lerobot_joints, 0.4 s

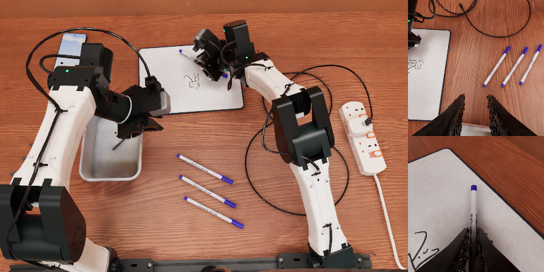R joints 19 149 112 -9 -29 -26, 580 25 23, 45 65 -62, 83 -56 1, 8. L joints -4 97 80 -67 39 80, 319 120 181, 3 -64 -77, -100 -7 1, 23. Camera 7 24 905, 35 -1 -93, -3 -100 0
{"right_j1.pos": 19.2, "right_j2.pos": 148.8, "right_j3.pos": 112.4, "right_j4.pos": -9.0, "right_j5.pos": -28.8, "right_j6.pos": -26.0, "right_grip.pos": 9, "left_j1.pos": -4.0, "left_j2.pos": 97.5, "left_j3.pos": 80.3, "left_j4.pos": -67.3, "left_j5.pos": 39.2, "left_j6.pos": 80.4, "left_grip.pos": 25}

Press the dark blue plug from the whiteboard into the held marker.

{"right_j1.pos": 18.9, "right_j2.pos": 149.5, "right_j3.pos": 111.6, "right_j4.pos": -9.1, "right_j5.pos": -29.4, "right_j6.pos": -25.7, "right_grip.pos": 2, "left_j1.pos": -4.0, "left_j2.pos": 97.5, "left_j3.pos": 80.3, "left_j4.pos": -67.3, "left_j5.pos": 39.2, "left_j6.pos": 80.4, "left_grip.pos": 26}
